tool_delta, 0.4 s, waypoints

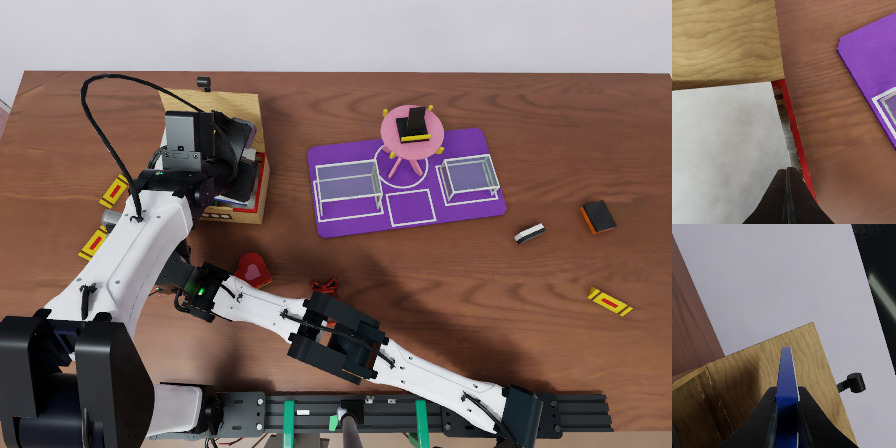R -309 640 314, -26 -12 96, 37 -93 -2, 9. L -164 646 348, 19 80 57, 95 1 -32, 0. Camera 793, 1 94 35, 100 -1 0

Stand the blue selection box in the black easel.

R497497501501500498491 L499500500500499500500
